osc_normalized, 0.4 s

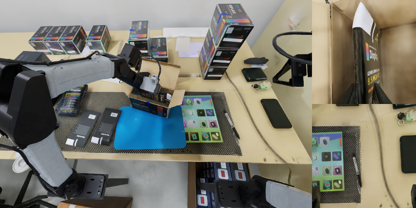R 274 -354 303, 45 0 -89, 1 -100 0, 98. L 387 41 86, 11 -60 -79, -88 31 -36, 19. Camera 35 -4 563, 51 5 -86, 4 -100 -3

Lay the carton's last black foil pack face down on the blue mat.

[0.000, 0.000, 0.000, 0.000, 0.000, 0.000, -1.00, -0.006, 0.018, -0.012, 0.019, 0.019, 0.010, 0.62]
